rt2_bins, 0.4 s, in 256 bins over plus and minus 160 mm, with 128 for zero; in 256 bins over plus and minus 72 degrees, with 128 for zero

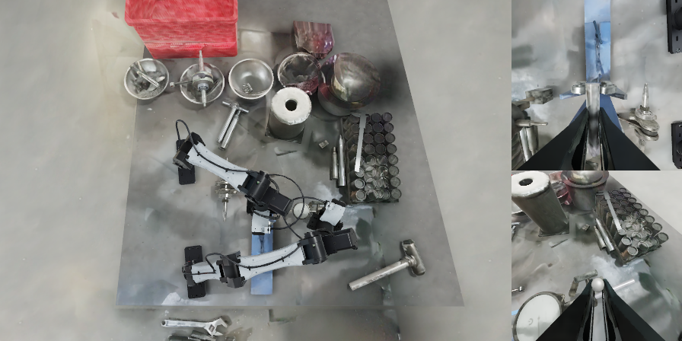R 514 -63 234, 35 64 -69, 88 -47 1, 14. L 297 -48 207, 3 -31 -95, -99 14 -7, 17. Camera 262 -113 1280, 3 20 -98, 99 -13 0

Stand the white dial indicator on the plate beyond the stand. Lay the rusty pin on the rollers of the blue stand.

0 128 128 128 128 128 128 255 128 128 125 128 128 128 240
